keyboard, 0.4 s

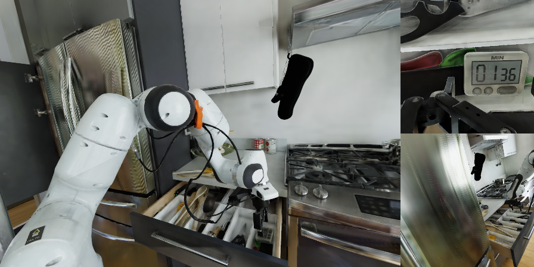R 217 541 611, 4 100 -9, 53 5 84, 87. Camera 431, -2 17 98, 100 9 0

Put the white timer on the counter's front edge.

> f1
